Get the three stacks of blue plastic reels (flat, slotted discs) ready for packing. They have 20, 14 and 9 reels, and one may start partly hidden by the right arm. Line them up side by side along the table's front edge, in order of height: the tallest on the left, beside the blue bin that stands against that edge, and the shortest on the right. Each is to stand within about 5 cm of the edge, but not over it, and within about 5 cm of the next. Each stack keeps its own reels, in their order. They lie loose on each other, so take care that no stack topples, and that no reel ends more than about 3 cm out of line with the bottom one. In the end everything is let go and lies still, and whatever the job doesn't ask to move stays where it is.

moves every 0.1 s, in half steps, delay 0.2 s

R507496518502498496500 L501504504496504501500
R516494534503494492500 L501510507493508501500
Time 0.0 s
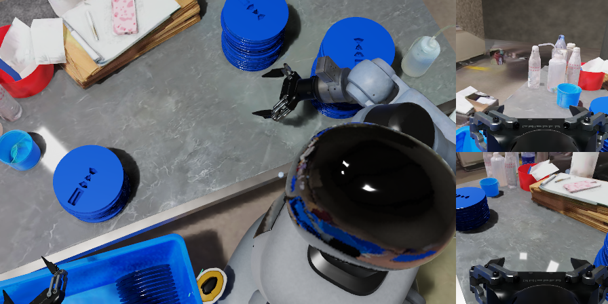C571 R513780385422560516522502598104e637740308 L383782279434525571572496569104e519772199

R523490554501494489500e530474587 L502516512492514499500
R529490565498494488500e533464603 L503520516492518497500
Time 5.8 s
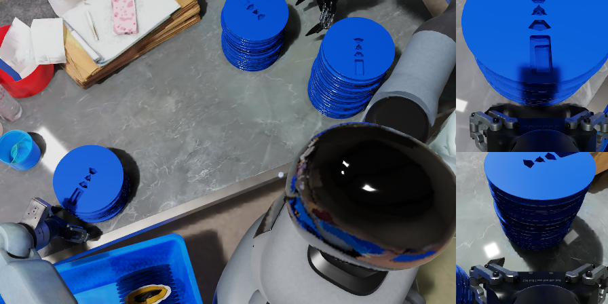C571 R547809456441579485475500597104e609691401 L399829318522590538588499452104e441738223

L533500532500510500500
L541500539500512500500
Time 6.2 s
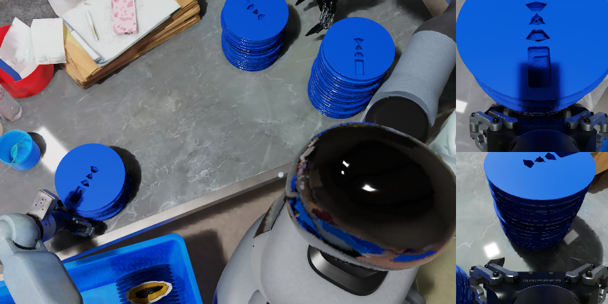C571 R547809456441579485475500597104e609691401 L404830323523590537585499448104e441739227

L569498547499518498500
L566498546500518500500
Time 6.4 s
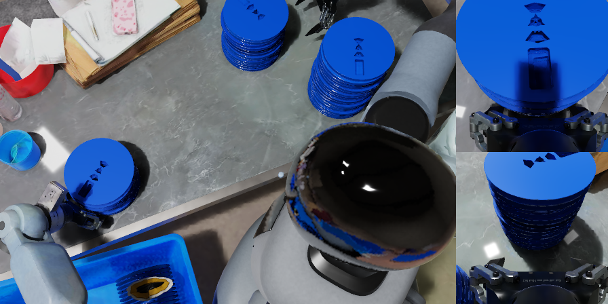C571 R547809456441579485475500597104e609691401 L410830328526590536582499443104e441739229

L569500544502518499500
L572500541500518497500
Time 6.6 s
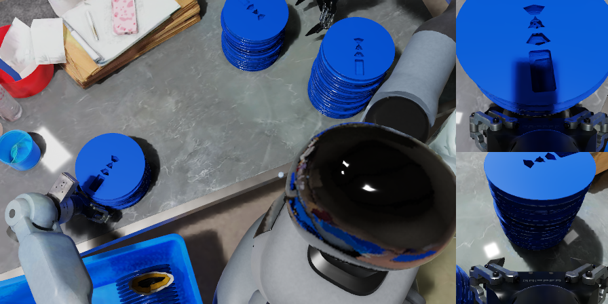C571 R547809456441579485475500597104e609691401 L416829332527590534579499438104e442740232

L574502537499516498500e500500521
L572502535500516500500e500498521
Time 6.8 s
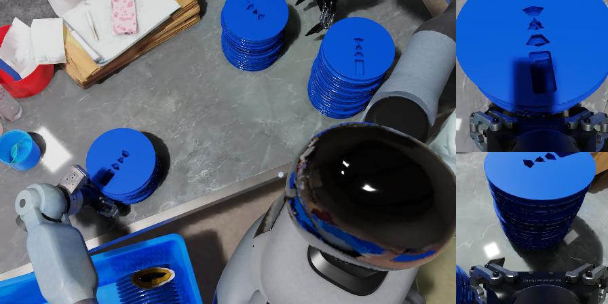C571 R547809456441579485475500597104e609691401 L422829336530590533575499434104e442740234

L573500533500516500500
L573498533500514500500
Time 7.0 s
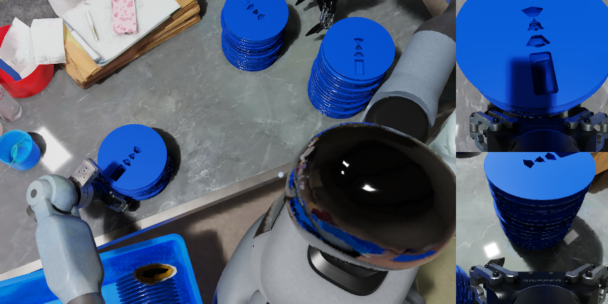C571 R547809456441579485475500597104e609691401 L427830339531590531572499431104e442741236

L576500530500512500500
L580502529499512498500
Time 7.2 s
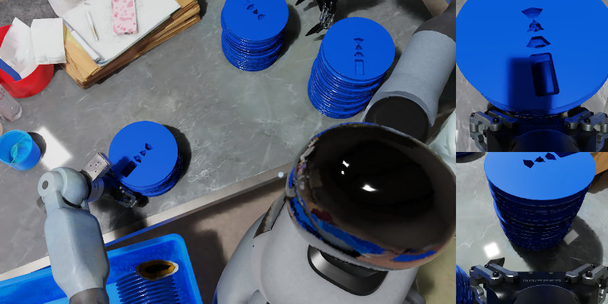C571 R547809456441579485475500597104e609691401 L435829343532590529568499427104e442741238

L580502526499512498500
L580500526502512499500
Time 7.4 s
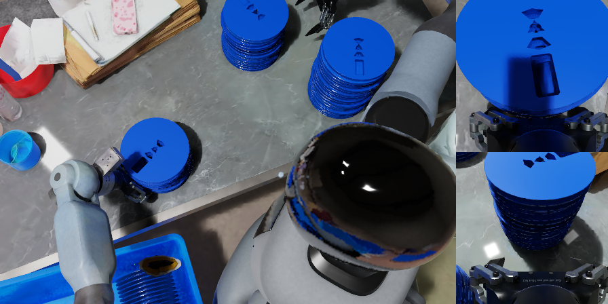C571 R547809456441579485475500597104e609691401 L440829345533590528566499425104e443742239

L579502522502510499500
L579502522499510498500e505504522
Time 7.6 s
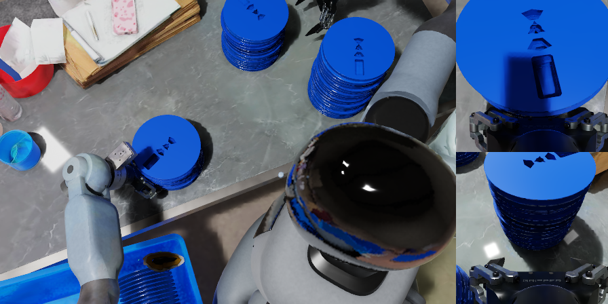C571 R547809456441579485475500597104e609691401 L449829348535590527562500422104e444743242

L580500523499510498500e505502525
L578500523500510500500
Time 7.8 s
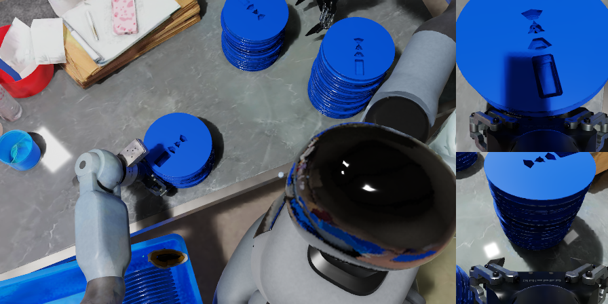C571 R547809456441579485475500597104e609691401 L457830350536590526560499420104e445744243

L576500522500508500500
L581500521499508498500
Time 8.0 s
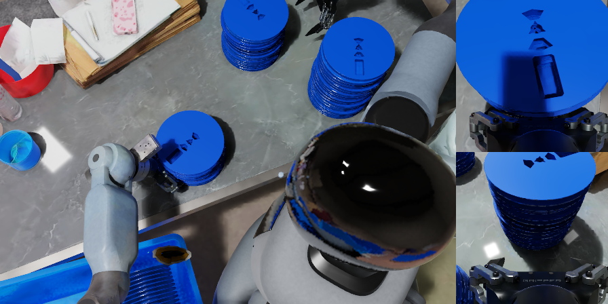C571 R547809456441579485475500597104e609691401 L463829353536590525558499418104e445744246

L582500519500508497500
L582500519502508499500
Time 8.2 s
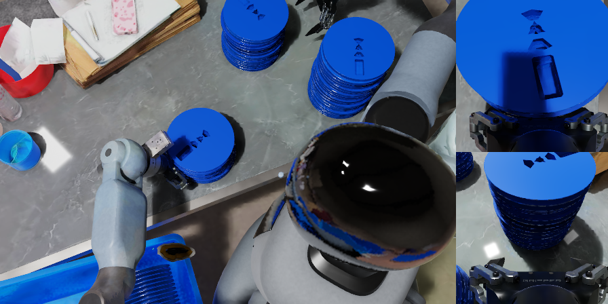C571 R547809456441579485475500597104e609691401 L471829355537590523556499417104e447745248

L578502517500508500500
L582500519499508498500
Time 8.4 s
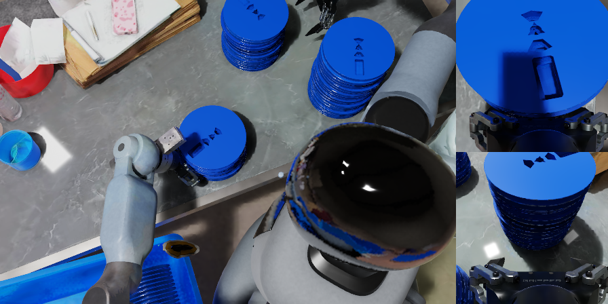C571 R547809456441579485475500597104e609691401 L478829357537590523554499416104e448746250

L581500518
L577500516502504499500
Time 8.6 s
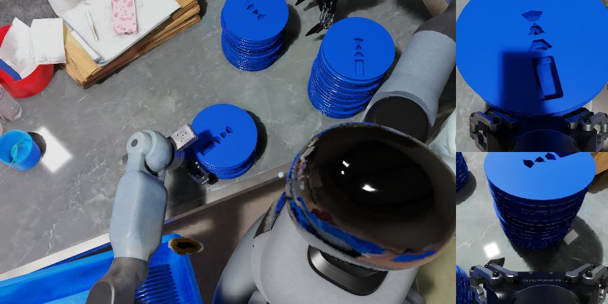C571 R547809456441579485475500597104e609691401 L485829358538590522552499414104e450748253

L570500511502506499500
L562500510
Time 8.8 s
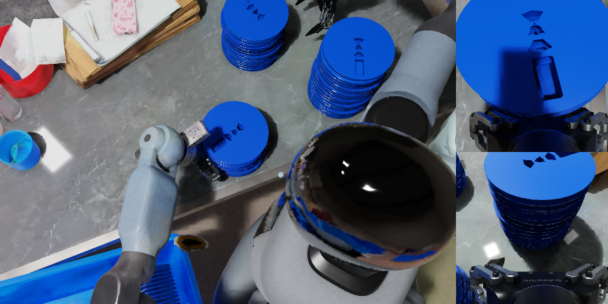C571 R547809456441579485475500597104e609691401 L492829360538590522551499414104e452749255

L547500509
L536500506
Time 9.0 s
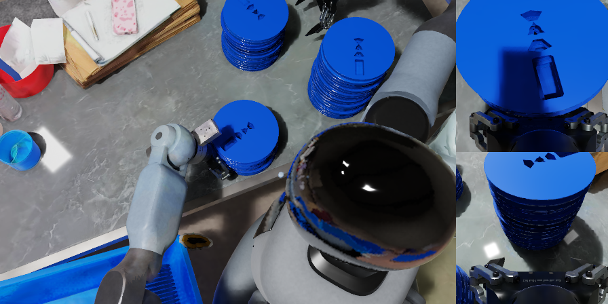C571 R547809456441579485475500597104e609691401 L498829361539590521550499413104e453750257

L509498495
L487494488500502497500
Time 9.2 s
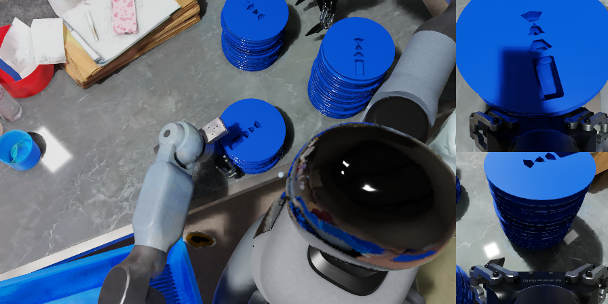C571 R547809456441579485475500597104e609691401 L501829362539590521549499413104e454750258

L476478484502502496500
L470462486
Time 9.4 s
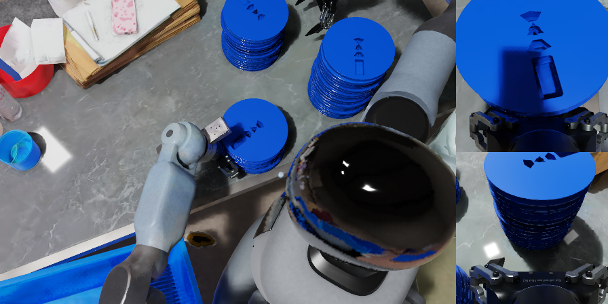C571 R547809456441579485475500597104e609691401 L501829361540589521548499412104e454750257

L481448493503500497500
L488444495
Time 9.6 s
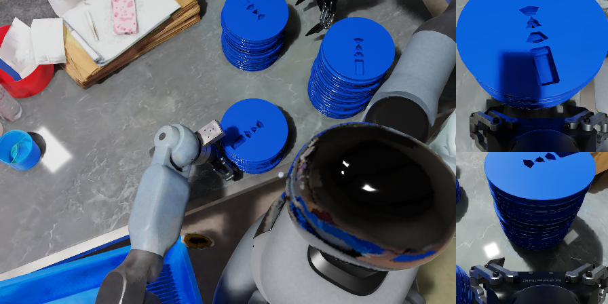C571 R547809456441579485475500597104e609691401 L497826359541589521548499412104e452749255

L495466497
L498488501
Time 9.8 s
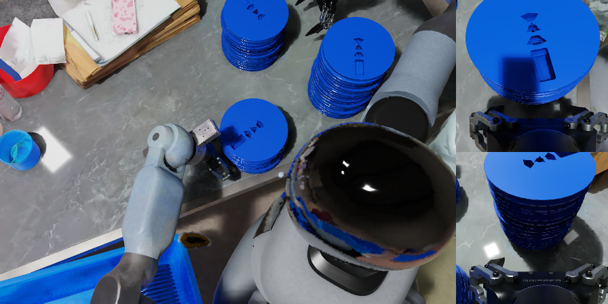C571 R547809456441579485475500597104e609691401 L496820358541588522549499413104e450747253

hold
hold
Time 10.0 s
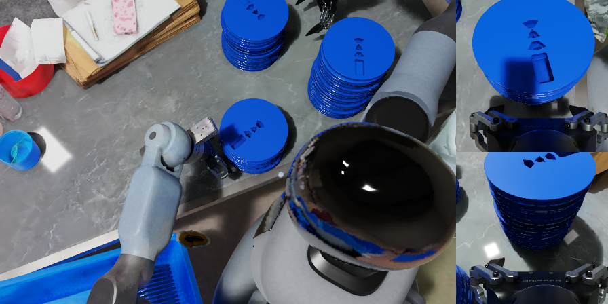C571 R547809456441579485475500597104e609691401 L496819359541588523548500412104e449747253

R493516498499500496500 L496498493499498498500
R487532498502500490500 L490496485500496497500
R479552491503500485500 L487492479502494496500
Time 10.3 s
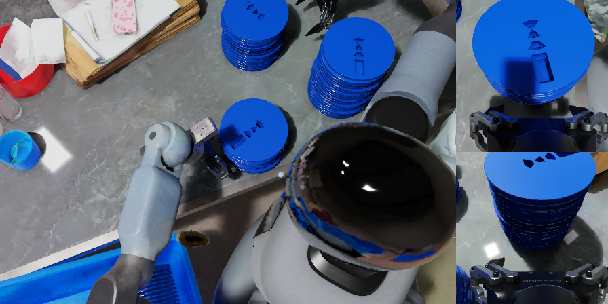C571 R547809456442580485475500597104e608691402 L495819358541588523549499413104e449747252

R476560484503498482500 L490492477502494496500
R470560481502496480500 L491490474502494496500
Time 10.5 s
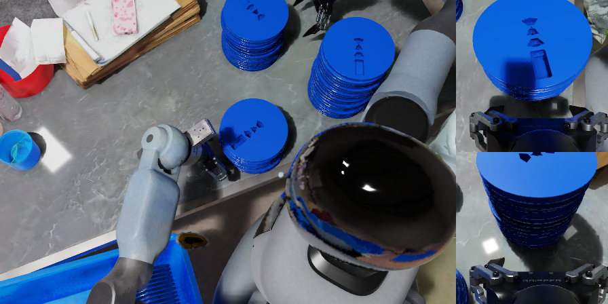C571 R545814457446583487476499597104e605691403 L494818356542588524550499414104e448747250

R470554483501498483500 L488490474502494496500
R473548484501500486500 L487488472502492496500
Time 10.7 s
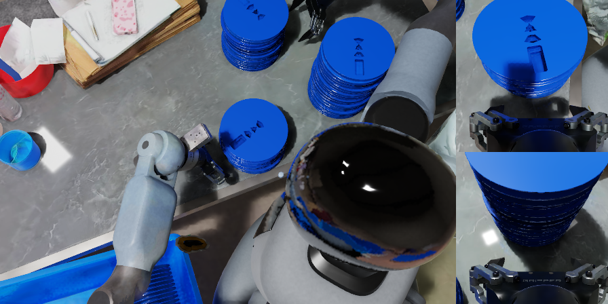C571 R542820456452587488475500597104e601692405 L493817353543587525552499415104e448747246

R474544482500500487500 L489488472503492497500
R472528482501498492500 L489488472503492497500
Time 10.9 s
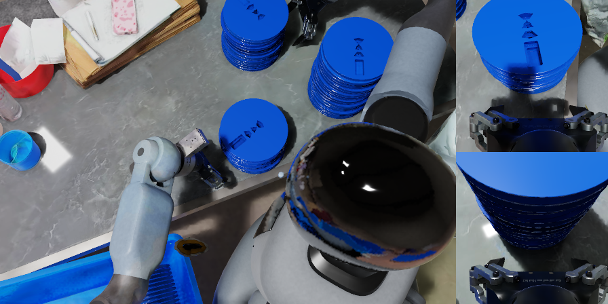C571 R539825456456589489475500597104e597692407 L491816351543586527554499416104e447747241

R469516485 L491488471502492496500
R473506487e475492508 L488490471502492496500
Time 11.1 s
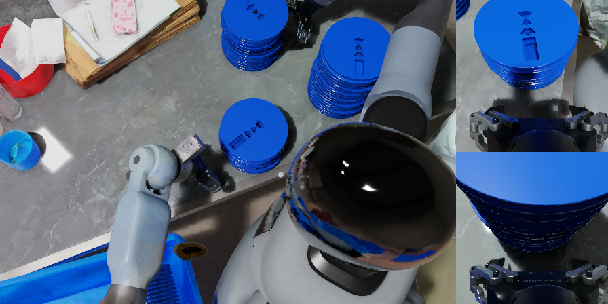C571 R537827455458590489475500597104e595693407 L490815348543586528556499417104e447747238

R471504485e475492508 L489490472503494497500
R466502479499490498500 L489488472503494497500
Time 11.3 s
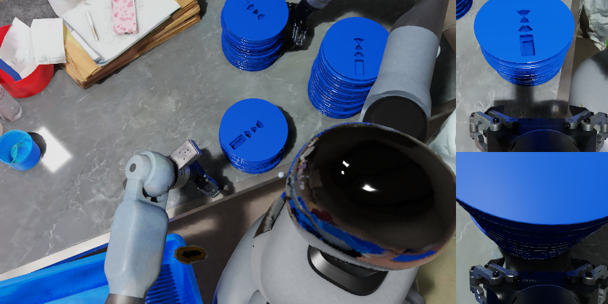C571 R533829454459591489475500597104e592692408 L489814345544585530559499419104e447748233

R460502471499486498500 L489488472503492497500
R442500463498480501500 L487490472503492497500
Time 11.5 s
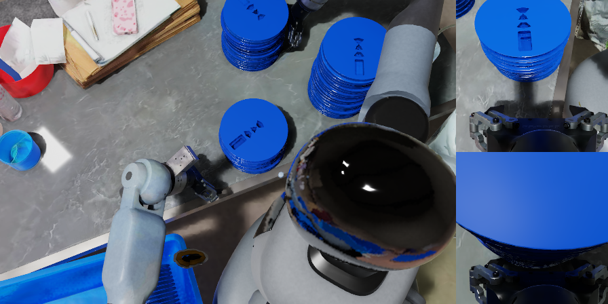C571 R531829452460591489473500596104e589692409 L487813342544584532560499420104e447747228

R434500454498478501500 L491490471502492496500
R433500449497476500500 L489488472502492496500
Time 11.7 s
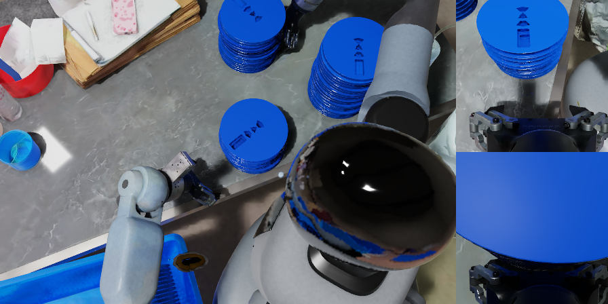C571 R526829450461591487467500594104e587692410 L486812339543583534563499422104e448747224

R433500447497474500500 L489488472503492497500
R436498447498474501500 L487488472503494497500
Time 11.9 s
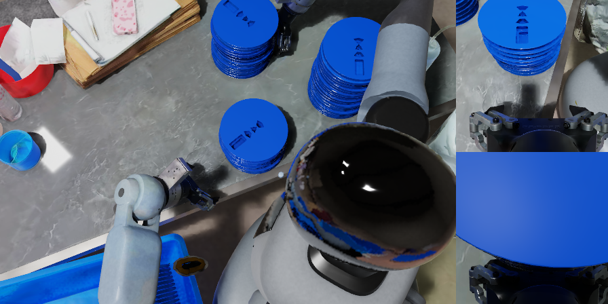C571 R520829446462591483460500592104e583691411 L485811336544583536565499424104e448747219

R436498447498476501500 L490488469503494497500
R438500445498476501500 L488488471503492497500
